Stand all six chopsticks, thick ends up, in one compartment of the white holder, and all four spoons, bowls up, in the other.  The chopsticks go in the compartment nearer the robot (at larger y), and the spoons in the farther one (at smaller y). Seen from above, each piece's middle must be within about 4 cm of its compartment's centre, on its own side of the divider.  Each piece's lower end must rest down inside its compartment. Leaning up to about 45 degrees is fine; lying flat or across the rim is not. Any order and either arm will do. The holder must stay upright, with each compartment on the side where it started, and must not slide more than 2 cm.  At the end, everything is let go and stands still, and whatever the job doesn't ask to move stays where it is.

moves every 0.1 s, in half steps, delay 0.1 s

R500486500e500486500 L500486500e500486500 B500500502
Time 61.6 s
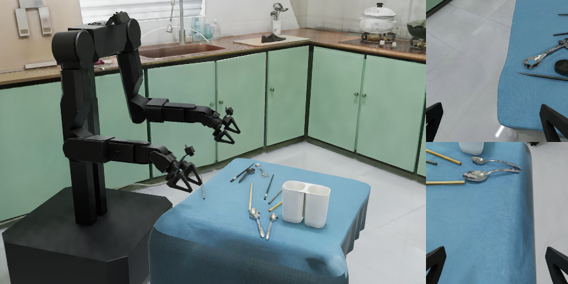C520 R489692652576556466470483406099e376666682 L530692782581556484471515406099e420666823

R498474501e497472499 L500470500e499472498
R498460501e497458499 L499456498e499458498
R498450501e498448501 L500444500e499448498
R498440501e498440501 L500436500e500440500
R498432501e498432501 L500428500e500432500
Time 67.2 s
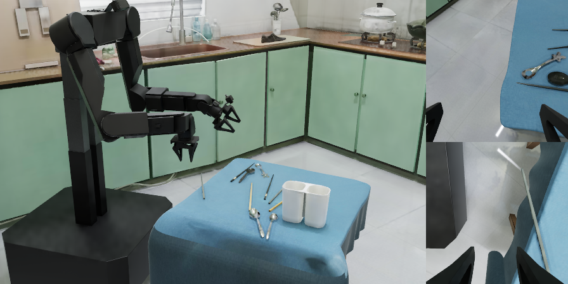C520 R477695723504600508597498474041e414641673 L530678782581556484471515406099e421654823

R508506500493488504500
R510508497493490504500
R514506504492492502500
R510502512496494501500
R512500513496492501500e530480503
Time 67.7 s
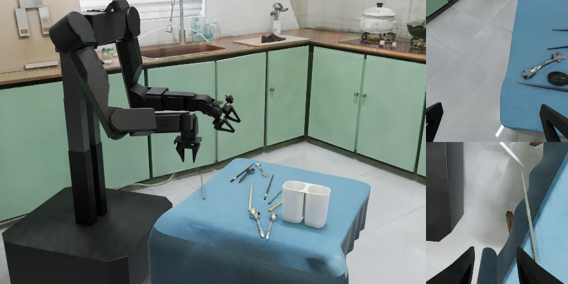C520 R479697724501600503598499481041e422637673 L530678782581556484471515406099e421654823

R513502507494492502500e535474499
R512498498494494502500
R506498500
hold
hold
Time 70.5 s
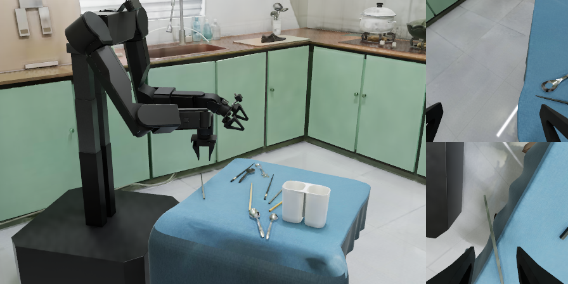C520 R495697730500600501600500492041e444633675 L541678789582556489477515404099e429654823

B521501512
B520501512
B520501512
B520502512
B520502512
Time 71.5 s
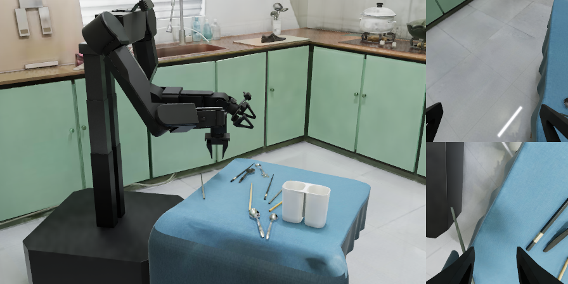C520 R508697734500600501600500498041e461633677 L551678796583556494482515403099e437654824

B521502512
B521502512
B521502512
B520502512
B520501512
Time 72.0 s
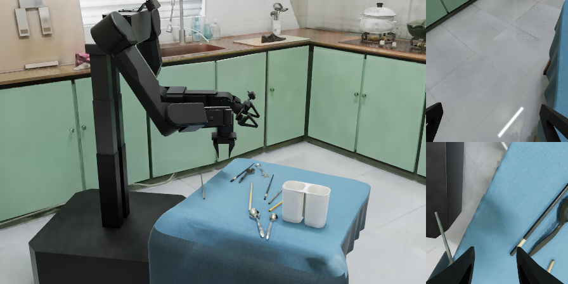C520 R515697737500600501600500501041e469633678 L556678800583556496485515402099e441654824

B520501512
B520501512
B520501511
B520502511
B520502511
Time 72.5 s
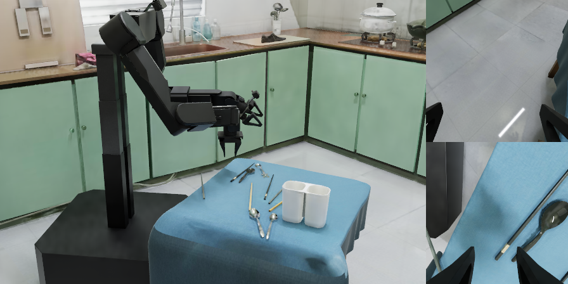C520 R521697740500600501600500504041e477633679 L560678804583556498488515402099e445654825

B521502512
B521501512
B521501512
B521501512
B520501512
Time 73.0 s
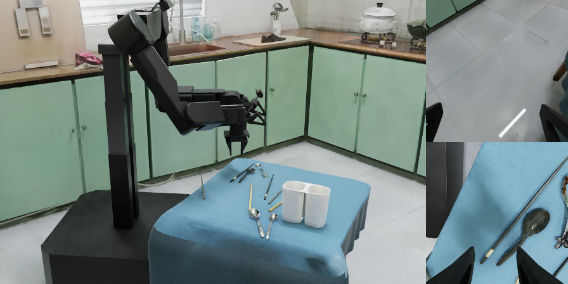C520 R528697743500600501600500507041e486633681 L565678809583556501491515402099e449654826

B520502512
B520502512
B520502511
B520501511
B521501511
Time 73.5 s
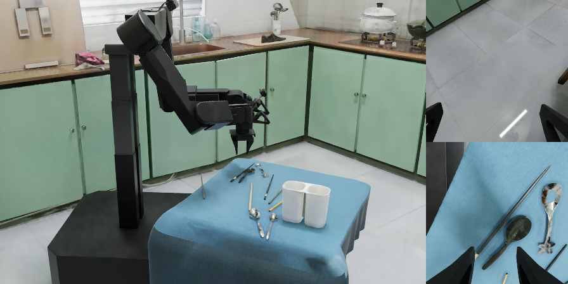C520 R534697746500600501600500509041e493633683 L569678813583556503494515401099e453654827

B521501512
B521501512
B521501512
B520501512
B520501512
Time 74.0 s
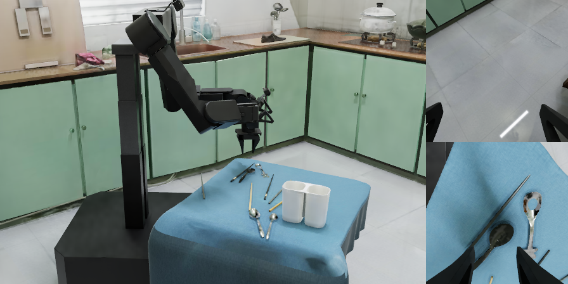C520 R541697750500600501599500513041e502633686 L574678817583556506497515401099e457654828

B520502512
B520502512
B520502512
B521501512
B521501511
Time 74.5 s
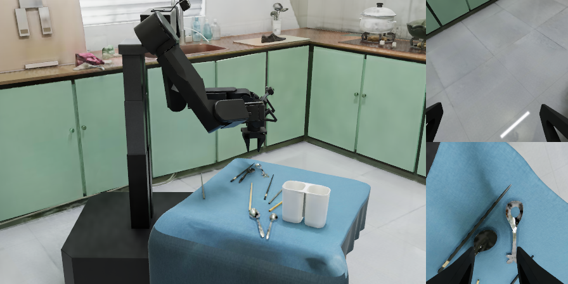C520 R547697754500600501599500516041e510633688 L578678822583556508500515401099e461654829

B521501511
B516501508
B511501505
B506501503
hold
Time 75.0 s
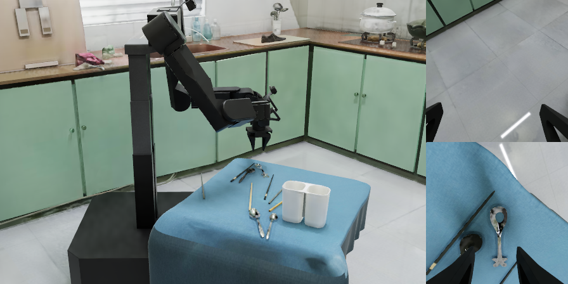C520 R552697757500600501598500518041e517633691 L581678826582556510502515401099e464654830

hold
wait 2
R502506502
R502512502
R504518500
R502520502
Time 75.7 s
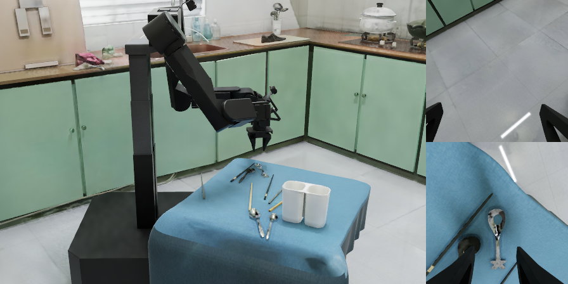C520 R553698757500600502598500518041e517633691 L582678826582556510502515401099e465654830

R502518504
R500512502498498498500
R500512500
R500514500e512490504
R500514498e512490504
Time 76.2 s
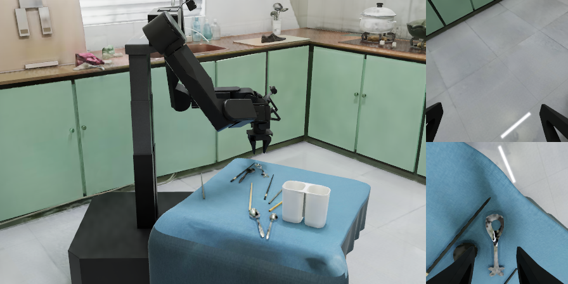C520 R553701758501600503598499518041e518633692 L582678826582556510502515401099e465654830

R502508494
R502504496
R500504496
R500504496
R500504496
hold
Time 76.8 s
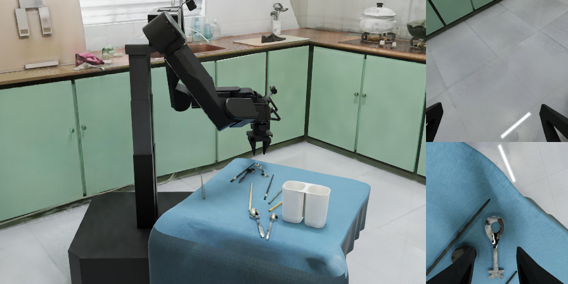C520 R553702758501600502598499519041e519632693 L582678826582556510502515401099e465654830

hold
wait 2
R500504500
R500508500
R502518500498498500500
R500524502
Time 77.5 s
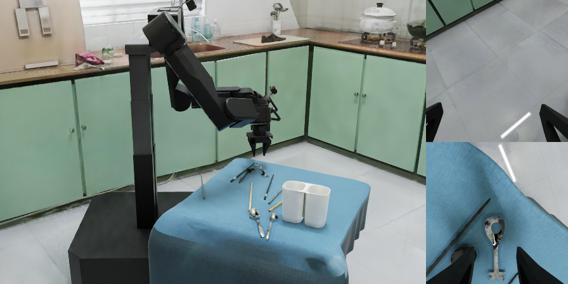C520 R553704758500600501598499519041e519632693 L582678826582556510502515401099e465654830

R498530502498496502500
R498532500
R500526498
R500520500
R500518502
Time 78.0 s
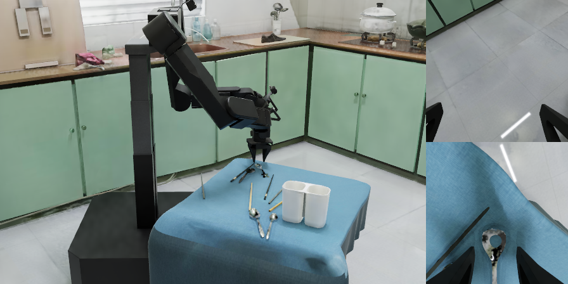C520 R553711758500600501598500521041e521632696 L582678826582556510502515401099e465654830

R500516502
R500510500
R500510500
R502512502
R500508502
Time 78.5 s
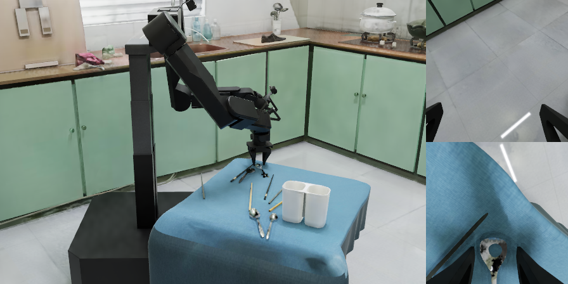C520 R553715758500600501598500520041e521632698 L582678826582556510502515401099e465654830

R500504502
R500504502
hold
R500500504
R500500504
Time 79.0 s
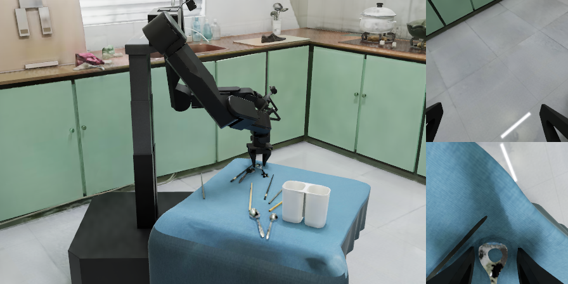C520 R553716757500600501598500520041e521631699 L582678826582556510502515401099e465654830

hold
hold
R498500504
hold
hold
R498500504
hold
hold
R498500504
R498500504
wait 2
R498502504
R498504504
R498504504
R498504502
R498504502
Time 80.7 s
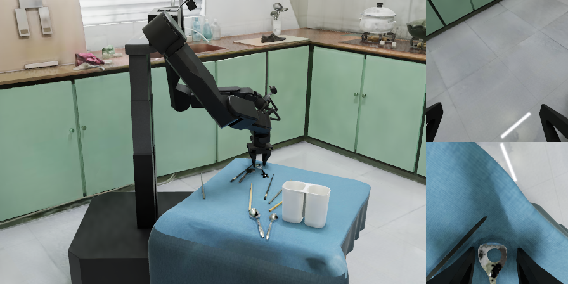C520 R554716758500600501598500521040e521631700 L582678826582556510502515401099e465654830

R498504502
R498504502
R498504502
R498504502
R498504502
R498504502
R498504502
R498504502
R498504502
R498504502
R498502502
hold
R498502502500500500495
R498502502500500500495
R498502502500500500494
R498500500500500500494
R498502500500500500495
R498502500500500500494
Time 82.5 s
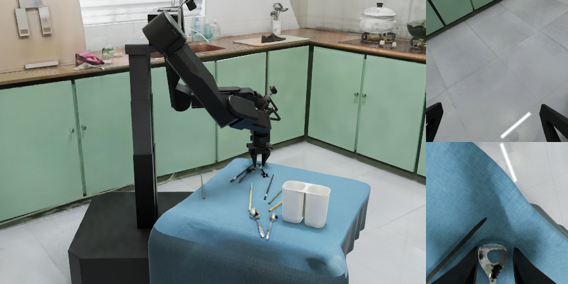C520 R553716758500600501598500521033e521631700 L582678826582556510502515401099e465654830

R498502500500500500494
R500500500500500500494
R498492500500500500494
R498484498500500500494
R498470502502500500494
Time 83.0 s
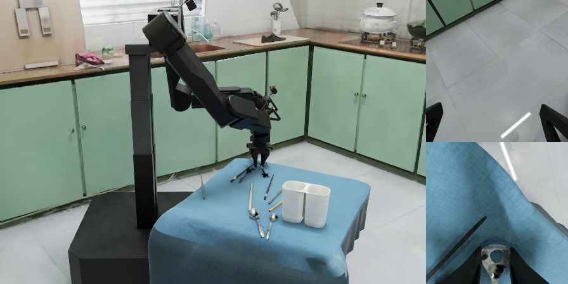C520 R554716757500600499598500521026e521631700 L582678826582556510502515401099e465654830

R498458504504500500495
R500462504506500500507
R500470502
R496482500
R498490500
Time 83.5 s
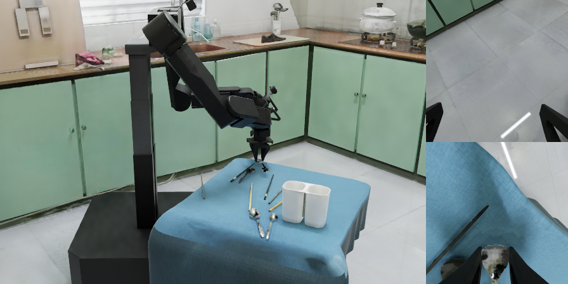C520 R554710758500600498598500522026e521631697 L582678826582556510502515401099e465654830

R498494498
R498494498
R498494498
R498494498
R498496498
R496500500
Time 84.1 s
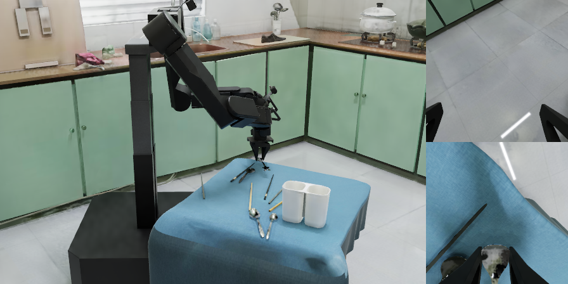C520 R554709758501600499598500522026e521631696 L582678826582556510502515401099e465654830

R496500502
R494500502
R496500502
R496502500
hold
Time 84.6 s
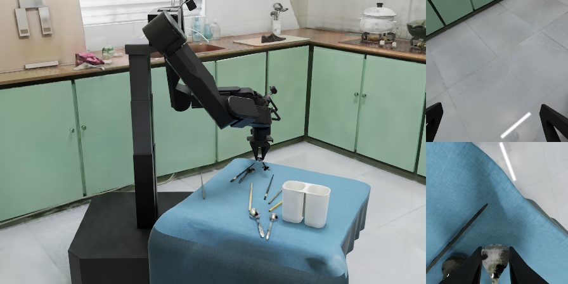C520 R554708758500600500598500522026e521631696 L582678826582556510502515401099e465654830

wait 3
R504496490502506500500
R508492480504510500500
R517480458512518502500
R523472442516524502500
R521480456508516498500
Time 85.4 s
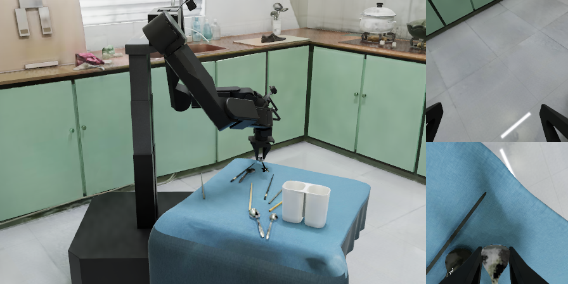C520 R554707755498600505599501515026e520632691 L582678826582556510502515401099e465654830

R517480460510516498500
R515472468518520500500
R519470458514518498500
R527474436510522496500
R525468446516524498500
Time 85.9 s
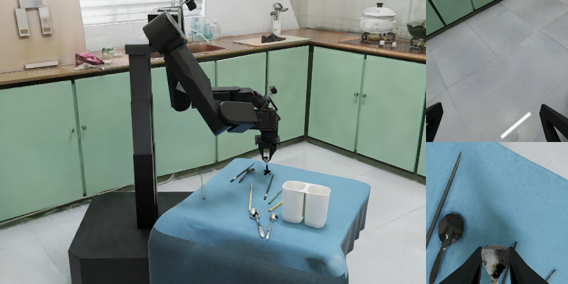C520 R560702742500599515600500497026e515631677 L582678826582556510502515401099e465654830

R519472456514520498500
R523472450512522496500
R521468452516524496500
R519472452514520494500
R521472446512520494500
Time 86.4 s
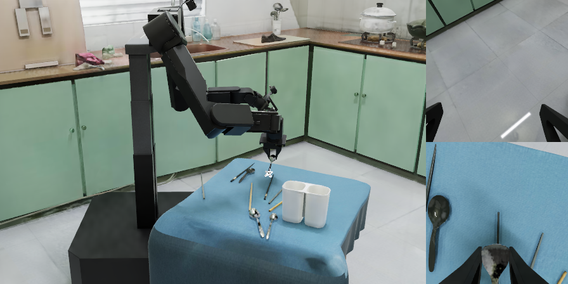C520 R565694727507596528597500475026e508629664 L582678826582556510502515401099e465654830

R523466448514524494500
R523468454512520494500
R521470448512520494500
R523466448514524492500
R519470450512520492500
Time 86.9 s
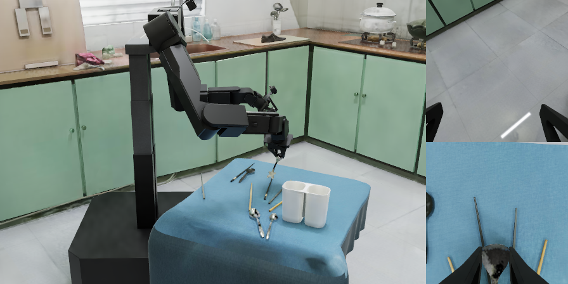C520 R571687715518591537590500456026e501627654 L582678826582556510502515401099e465654830

R519470448512520492500
R525466446514524492500
R521470450510522492500
R521470446508522490500e468498481
R521464450512522488500
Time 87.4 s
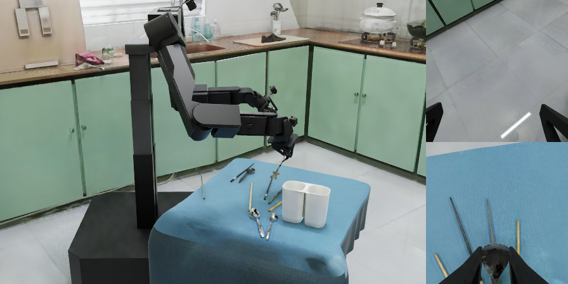C520 R576680700532586541579500439026e494625647 L582678826582556510502515401099e465654830

R521468454512520490500
R521468446508522490500
R525464442510524488500
R517468452510520490500
R521468448508522490500
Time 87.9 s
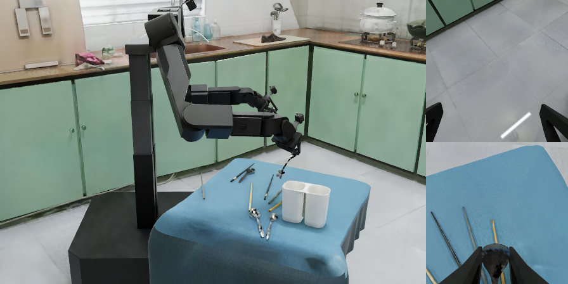C520 R581673689546578542567500426026e487624643 L582678826582556510502515401099e465654830

R523464448510522486500
R519468452508520488500
R519468446506522490500
R523462446508524486500
R521464452506520486500
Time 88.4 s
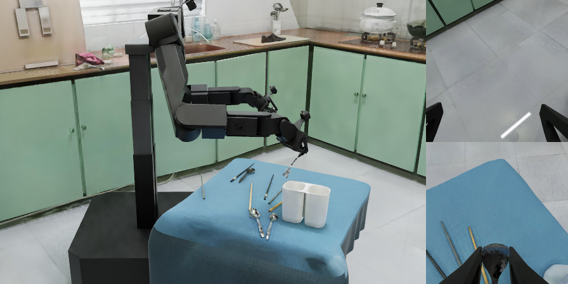C520 R587665674563569535549500413026e482623640 L582678826582556510502515401099e465654830

R519468448506520488500
R523466444506524486500
R521472448504522488500
R519478446504522488500
R523480438504526484500
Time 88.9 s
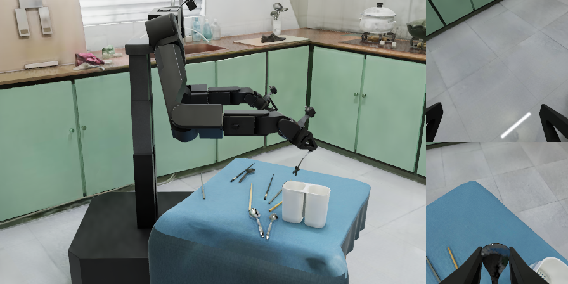C520 R593656661577559525531500405026e479623639 L582678826582556510502515401099e465654830

R517488446502520488500
R517498446504522490500
R523502434504528488500
R519506448504522490500
R521508450502522490500
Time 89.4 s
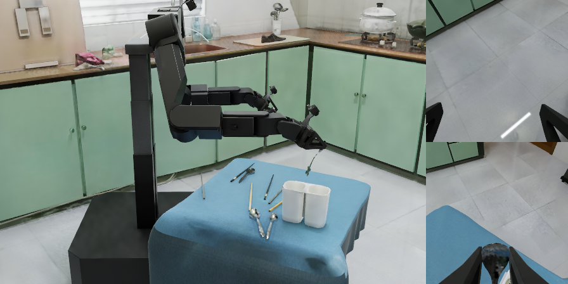C520 R598651646588547510511499401026e478624640 L582678826582556510502515401099e465654830

R527504438502528486500
R519506456504520492500
R517520472502514494500
R517534472500514490500
R510566482504510496500
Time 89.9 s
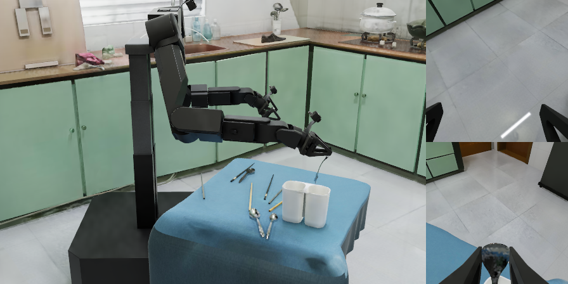C520 R601653635593537495495499400026e479627642 L582678826582556510502515401099e465654830

R502582492504504502500
R500566498
R500560502e516514520
R504554510e518514522
R504556510
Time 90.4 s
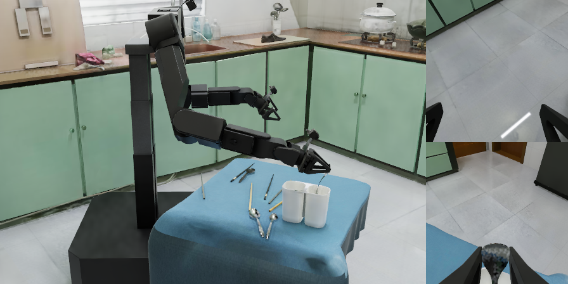C520 R600667633593536493493499400026e481629645 L582678826582556510502515401099e465654830

R504534502
R506524500
R510520504
R508526508
R508528514
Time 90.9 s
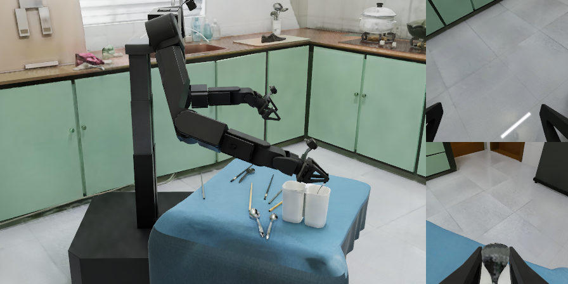C520 R599674631593536492491500400026e482631647 L582678826582556510502515401099e465654830

R508524514
R508518512
R508516512
R510518512
R510518514
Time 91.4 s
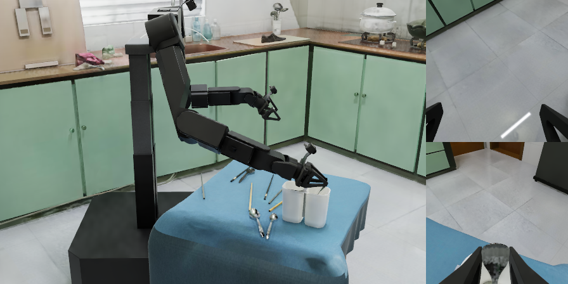C520 R598678631593536492491500400026e483631648 L582678826582556510502515401099e465654830

R510514514
R510508514500500502514
R510506514500500502513
R512502516500498500509
R512500514
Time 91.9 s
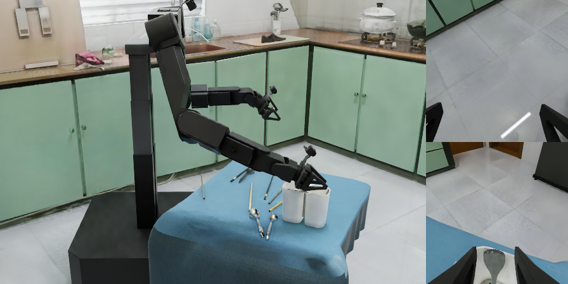C520 R598680631593537491490500400037e484631649 L582678826582556510502515401099e465654830

R512502514
R508502510
R502504504
hold
hold
